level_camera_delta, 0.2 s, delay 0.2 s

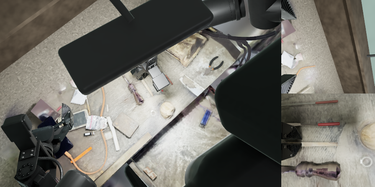R 1 888 316, -1 100 1, -85 0 -53, 9. L -275 659 140, -23 57 79, 96 1 28, 108. Camera 906, 0 96 27, 100 0 0

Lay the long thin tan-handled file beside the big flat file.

R499499500500500500521
